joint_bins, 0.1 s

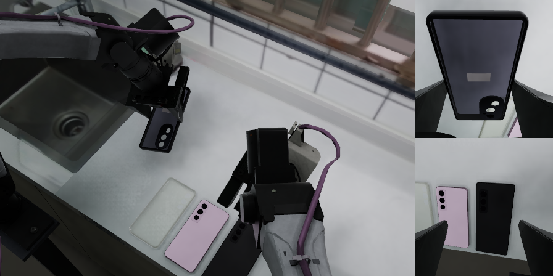R joints 36 71 53 -42 8 34, 232 -147 125, 48 18 -86, 3 -98 -19, 86. L joints -22 100 73 -39 1 -39, 345 143 88, 37 -17 -92, 23 -94 26, 77. Camera -59 -235 769, 48 31 -82, 55 -84 0

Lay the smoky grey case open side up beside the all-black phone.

128 128 128 128 128 128 255 128 122 122 138 135 135 106
